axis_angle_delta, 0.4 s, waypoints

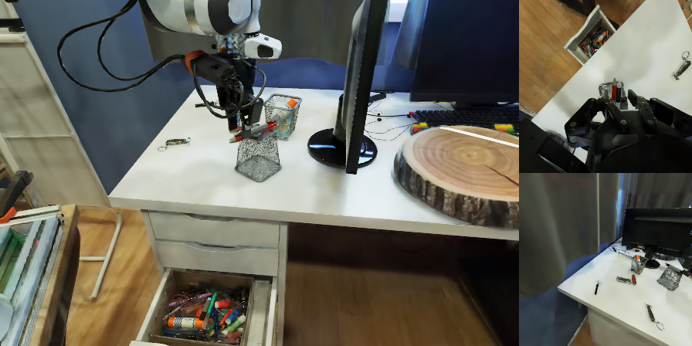R 456 350 134, -3 -1 -100, -40 92 0, 49. Camera 318 -318 489, 22 79 -57, 96 -27 -1

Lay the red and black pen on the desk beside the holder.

position: 0.0 -0.1 -1.4; rotation: 0.46 -0.89 0.00 1.6; gripper: 4.9
